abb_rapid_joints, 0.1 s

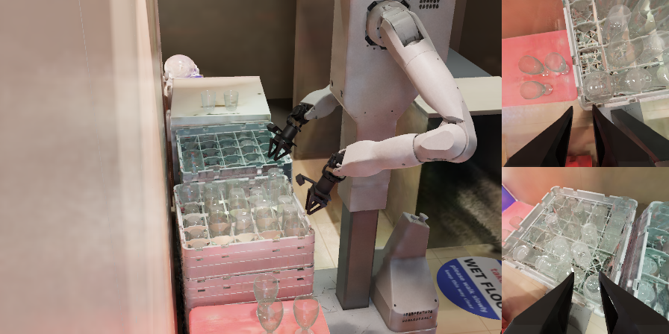R joints 30 -29 20 116 -22 -32 -6, 348 -129 261, 63 33 -70, 39 -92 -8, 39. L joints -21 56 -37 -117 61 25 -40, 297 254 225, 49 -3 -87, -17 -98 -6, 31. Torso joints -66. Base. Camera 854 2130 1381, -16 -88 -45, -98 18 0
T_ROB_R: MoveAbsJ [29.5,-28.7,20.0,116.0,-21.7,-31.9,-5.9], vmax, fine, tool0;
T_ROB_R: g_MoveTo 38.9;
T_ROB_L: MoveAbsJ [-20.9,56.0,-37.1,-117.0,61.5,25.1,-40.5], vmax, fine, tool0;
T_ROB_L: g_MoveTo 30.6;
Set_torso [-66.1];
Set_base [0.0,0.0,0.0];

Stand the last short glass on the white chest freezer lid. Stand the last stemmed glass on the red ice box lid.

T_ROB_R: MoveAbsJ [27.7,-27.8,23.4,115.0,-19.9,-32.4,-5.9], vmax, fine, tool0;
T_ROB_R: g_MoveTo 40.0;
T_ROB_L: MoveAbsJ [-20.0,54.1,-37.3,-115.1,60.0,26.1,-39.7], vmax, fine, tool0;
T_ROB_L: g_MoveTo 32.2;
Set_base [-0.2,-0.2,0.0];
